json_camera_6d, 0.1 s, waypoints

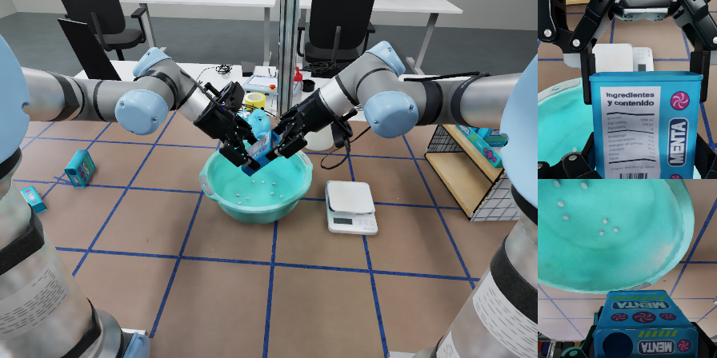R 1 -77 722, -72 49 49, -5 67 -74, 81. L -25 -55 744, 69 56 45, -6 67 -74, 81. Camera 674, 1 -74 -67
{"right": {"position": [0.001, -0.077, 0.722], "rotation": [0.689, 0.556, 0.465, -0.047, 0.674, -0.737], "gripper": 0.081}, "left": {"position": [-0.025, -0.055, 0.744], "rotation": [0.719, -0.485, -0.497, -0.061, 0.669, -0.741], "gripper": 0.081}}

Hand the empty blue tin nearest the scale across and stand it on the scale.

{"right": {"position": [0.002, -0.077, 0.721], "rotation": [0.687, 0.558, 0.465, -0.048, 0.674, -0.737], "gripper": 0.041}, "left": {"position": [-0.025, -0.055, 0.744], "rotation": [0.716, -0.487, -0.499, -0.063, 0.667, -0.742], "gripper": 0.088}}
